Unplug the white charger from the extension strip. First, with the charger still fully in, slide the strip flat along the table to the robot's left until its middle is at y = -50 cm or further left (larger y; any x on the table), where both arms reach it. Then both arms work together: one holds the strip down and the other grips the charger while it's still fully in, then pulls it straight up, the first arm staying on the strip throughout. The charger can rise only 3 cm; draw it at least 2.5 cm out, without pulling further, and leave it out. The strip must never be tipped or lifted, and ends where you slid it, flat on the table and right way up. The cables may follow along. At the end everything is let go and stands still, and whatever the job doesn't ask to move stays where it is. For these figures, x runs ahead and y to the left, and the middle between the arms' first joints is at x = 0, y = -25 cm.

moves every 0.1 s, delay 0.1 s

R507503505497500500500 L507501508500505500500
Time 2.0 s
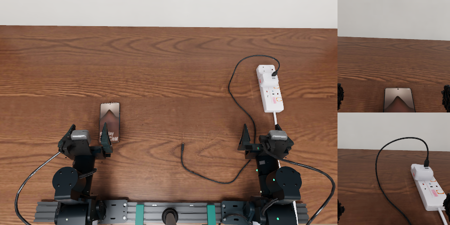C570 R569657299507512599600493494094 L437660300498511599600498502093

R514507510495500501500 L513501515500509500500
R522512518490498501500 L527509524497517501500
R522515522488494502500 L537517529495523502500
R522515526486492502500 L545525528493527502500
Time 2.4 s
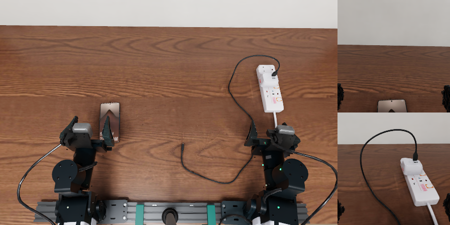C570 R578662303514520597599494487094 L441657307507507600600498493093

R519507528489490501500 L550528524493529503500
R520503531490490500500 L553523521496530503500
R523504532491491500500 L554516520499530503500
R525504533492492499500 L555514519500530503500
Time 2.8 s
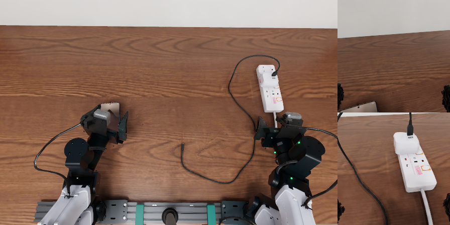C570 R588672310509541591600499490094 L455666316533515593594496467093

R527504534492493498500 L555512517501530503500
R526507535491493498500 L554513515501530503500
R526511535490494498500 L554513514502530502500
R524515535490495499500 L555512512503530502500
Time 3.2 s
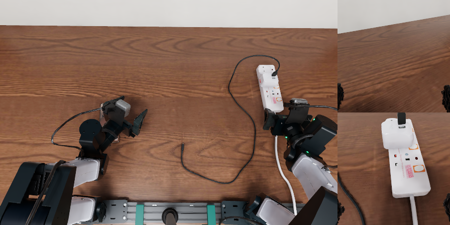C570 R597678320505555584600500494094 L471673324558518579581496442093

R523518535490496499500 L555513510503530502500
R517516529492497498500 L554512508503530501500
R511513524494497498500 L554512507503530501500
R506505516497498497500 L554514506502530501500
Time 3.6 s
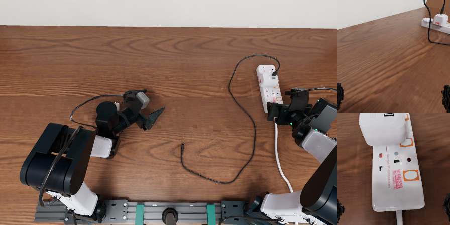C570 R604686328501565576600503497094 L488678330578519560561496421093

R503499511500498497500 L554514504502530501500
R501496508501498497500 L545510502503526501500
R501496507 L536507499503522500500
R501496507 L521502496504515500500
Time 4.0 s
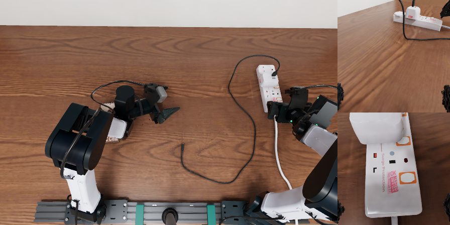C570 R605688330501567574600502497094 L504683334591521537539494408093

R501495507 L511501495503510500500
R501496507 L506501494503506500500
R501496507 L504501496502504500500
R501495507 L504502496502503500500
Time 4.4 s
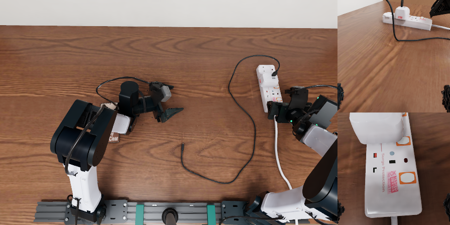C570 R605688330501567574600502497094 L507683334593520530532495405093

R501496507 L504501496502503500500
R501495507 L504502496502503500500
R501495507 L503502497502503500500
R501495507 L503502497502503500500
R501496507 L503502497502503500500
R501496507 L503501497502503500500
R500497506 L503501497502503500500
R500497505 L503500498502503500500
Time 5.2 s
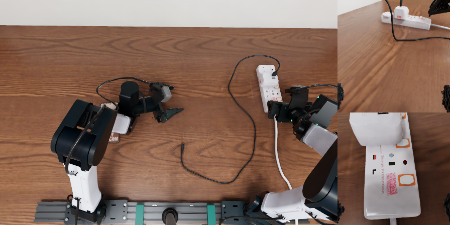C570 R605687330501567574600501497094 L507684334593520529531496405093

R500497505 L503500498
R500497505 L503500498
R500497505 L502501498
R500497505 L502501498
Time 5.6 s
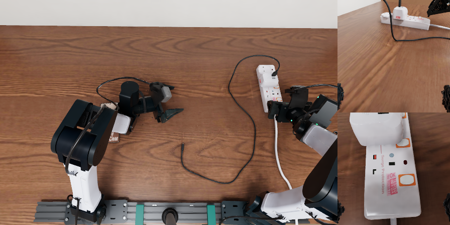C570 R605687330501567574600501497094 L508683333594520529530496405093

R500498504 L502501498
R500499502 L502501499
L502501499
L502501499
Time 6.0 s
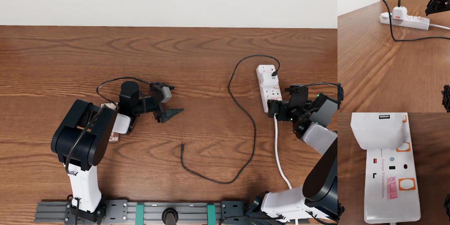C570 R605687332501566575600500498094 L508684333594520528529496405093

L502500499
L502500499
L502500499
R500505505 L502501499
R499510509 L502501499
R499517514
R499520516
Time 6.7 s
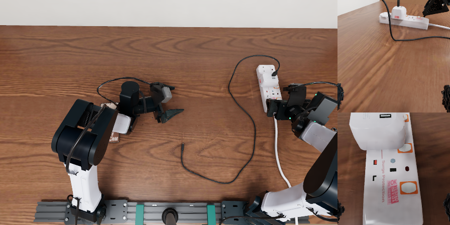C570 R605689334501567575600499499094 L508684333594520528529497404093

R500522516
R500523515500501502500
R501519512
R501515510
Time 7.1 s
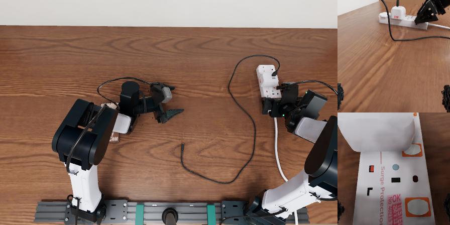C570 R605697339500567574600499501094 L508684333594520527528497404093

R501509507
R501506506
R501503503
R501502502
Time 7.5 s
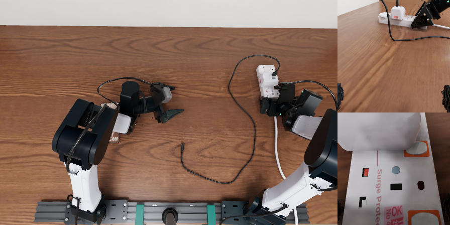C570 R605700341500567574600499501094 L508684333594520527528497404093

R501500501501502501460
R500500501500502501460
R500500501500502502480
R500500501501502501483
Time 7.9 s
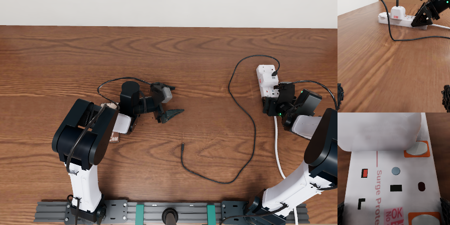C570 R605701341500567574600499501069 L508684333594520527528497404093

R500500501501502501483
R501500501500502501483
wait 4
R494500500501500501490
R487500499
R477500497500497501490
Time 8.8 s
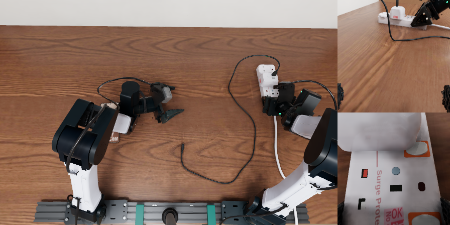C570 R604701342501567574600499500069 L508684333594520527528497404093

R468501494500495501490
R458501489500492502490
R450501485499491502490
R447501482499490502490
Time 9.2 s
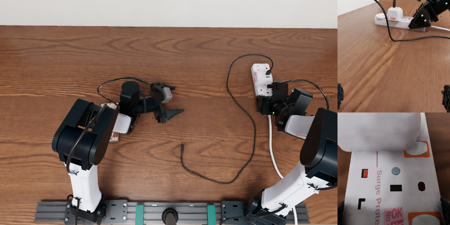C570 R597700342499566575600498502069 L508684333594520527528497404093

R448501480499490502490
R452501478499490501490
R454501477499491501490
R454501475499491501490
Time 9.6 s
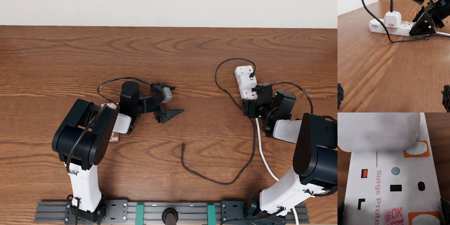C570 R582700340493566575599499511069 L508684333594520527528497404093

R455501474499491501490
R456501472499491501490
R457501471499491501490
R462501472499492501490
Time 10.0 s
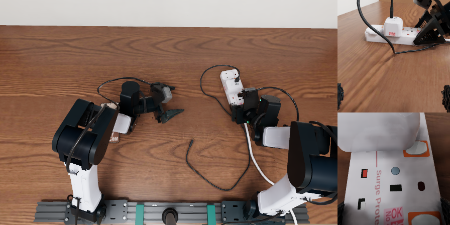C570 R568700335486566574598499519069 L508684333594520527528497404093

R467501474499493501490
R475501477499494501490
R481501480499495501490
R488501484499496501490
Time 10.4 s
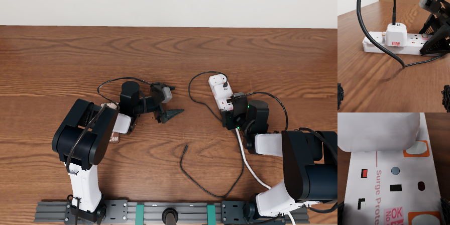C570 R559700330482566573597499525069 L508684333594520527528497404093

R492501486
R500501491499499500490
R507501495499501500490
R506500495
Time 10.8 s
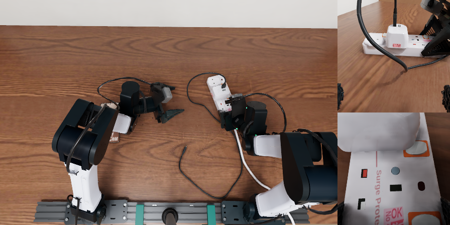C570 R558701329481566572597500525069 L508684333594520527528497404093

R504500495
R504500495
R504500495
R504500495
R504500495
R504500495
R504500495
R503500495
R503500496
R502501496
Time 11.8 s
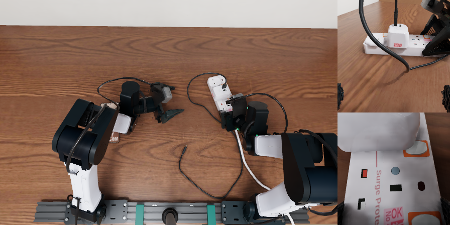C570 R558700329481567572597500526069 L508684333594520527528497404093

R502501497
R501501497
R501501497
R501501497
R501501497
R501501497
R501501497
R501501497
R501501497
R500501498
hold
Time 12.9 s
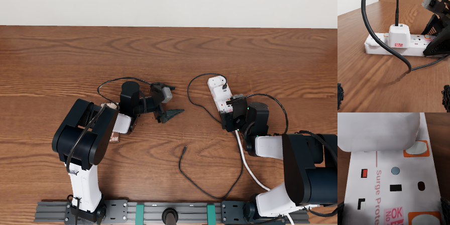C570 R558700328481567572597500525069 L508684333594520527528497404093

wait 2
R500501500 L511501503
R500502500 L522503505
L538505509
L545508513
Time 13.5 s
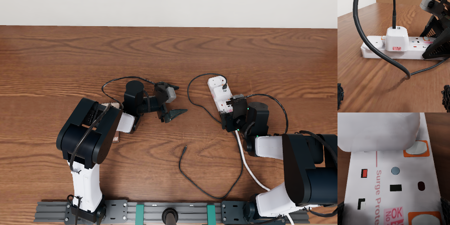C570 R558700328481567572597500525069 L514684333595519525526498403093

L549508517498497500500
L549509519498496500500
L549509520497495501500
L549511520496495501500
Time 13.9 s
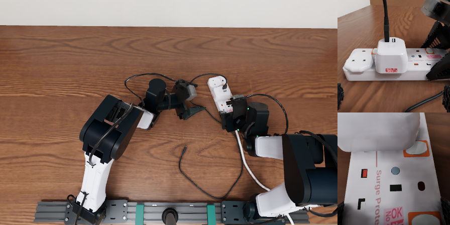C570 R558700328481567572597500525069 L529686336596518523523500403093

L541510518497495501500
L534510515497495501500
L525511510496496502500
L520509508497497502500
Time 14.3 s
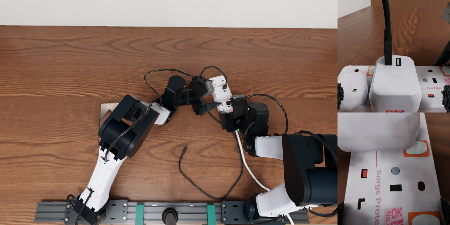C570 R558700328481567572597500525069 L546688342595518525525499403093

L513508505497497501500
L509506503498498501500
L505506501497498501500
L503505500497499501500
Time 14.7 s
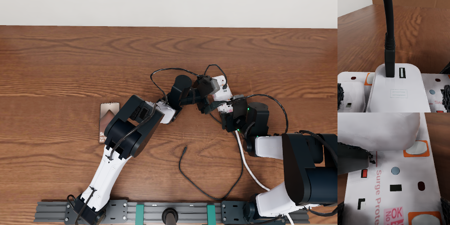C570 R559701328481566572597500525069 L550689343595518526527499404093

L502505500497499501500
L502505500
L502506499
L502506499
L502506499
L502505499
L502505499
L502505499
L502505499
L502505499
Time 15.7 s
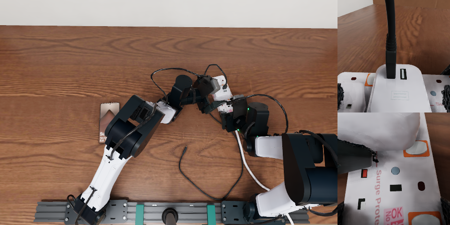C570 R559701328481566572597500525069 L550689344595518526527499404093

L502504499
L501503500
L500502501
L499502501
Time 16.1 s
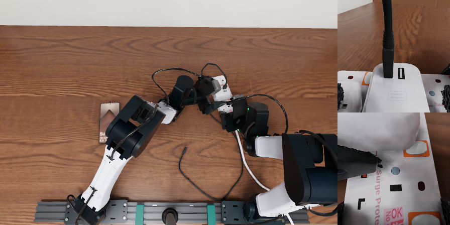C570 R559701328481566572597500525069 L551689343594519526527498404093

L499502501
L499502501
L499502500
L499502501
L499502500
L499502501
L499502501
L499502500500500501460
L499502500500500500460
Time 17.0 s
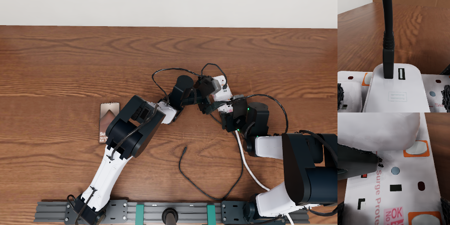C570 R559701328481566572597500525069 L551689343595519526527498404093

L499502500500500500463
L499501500500500500481
L499501501500499500486
L499501501500499500486
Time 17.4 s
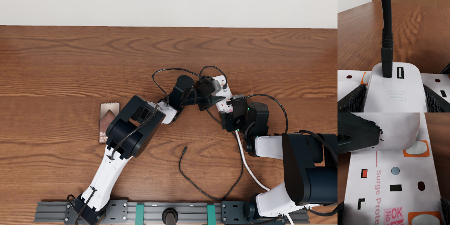C570 R559701328481566572597500525069 L551690343595520526527497404050

L499501501500499500486
L499490501
L499479501
L499469501
L499458501
L499452501
L499451501
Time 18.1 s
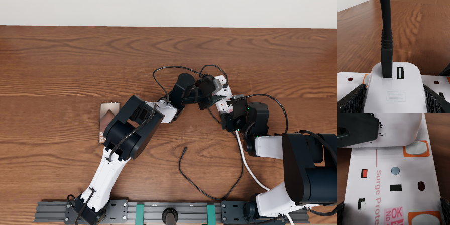C570 R558701328481566572597500525069 L551688343594522526527497404050

L499454501501500497490
L499456501501500497490
L499459501501500496490
L499461501501500496490
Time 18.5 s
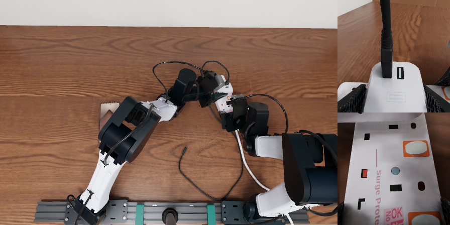C570 R558701328481566572597500525069 L551682343594524526527498404050

L499461501501500495490
L499461501501500495490
L499465501501500495490
L499468501501500495490
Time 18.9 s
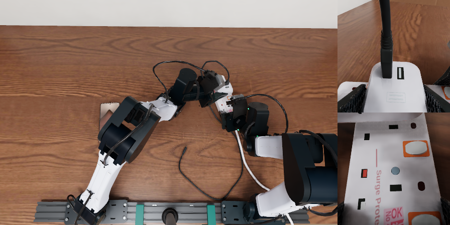C570 R558701328481566572597500526069 L551682343593525526527498404050

L499475501501500495490
L499483501501500495490
L499491501501500495490
L499499501501500495490
L499499500501500496490
L498499500
R499501498 L498496500
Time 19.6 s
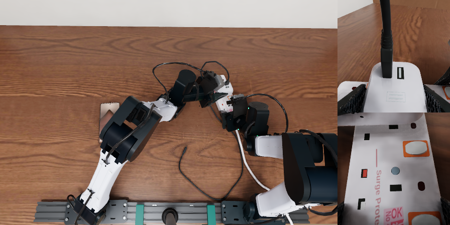C570 R559700329482566573597499525069 L551683343594522526528498404050

R499501498 L498496500
R499501498 L498496500
L498496500
L498496499
L498496499
L498496500
L498496500
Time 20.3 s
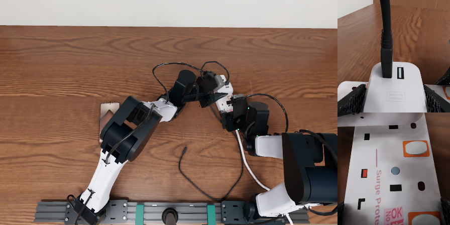C570 R559700329482566573597499525069 L551683343594522526528498404050

L498496499
L498496499
L498496500
L498496499500500498540
L498496499500500498540
L497499499499500499528
L497500499500500500505
